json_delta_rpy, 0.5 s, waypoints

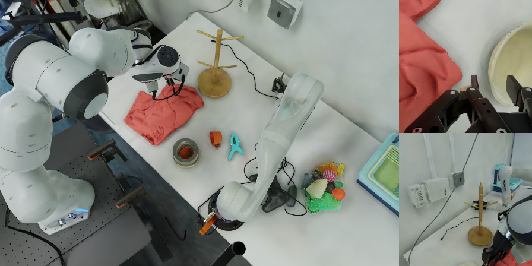R 580 263 77, 12 44 -89, 20 87 46, 40. Camera 296 -400 1093, 22 30 -93, 81 -58 0

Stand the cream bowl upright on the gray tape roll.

{"arm": {"position": {"x": 10.2, "y": 33.9, "z": -46.1}, "rotation": {"roll": 1.7, "pitch": 0.5, "yaw": -1.6}}}
